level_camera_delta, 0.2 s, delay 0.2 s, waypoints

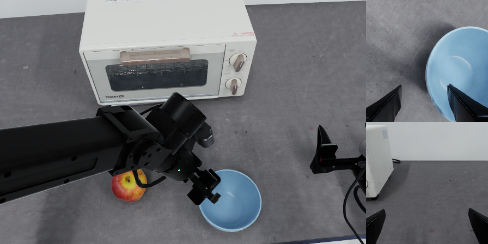R 308 474 315, -7 15 99, 100 1 7, 92. L 33 542 249, 46 88 14, 59 -19 -78, 50. Camera 605, 0 82 58, 100 0 0

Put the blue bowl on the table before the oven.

R500500500 L518516508501500498450
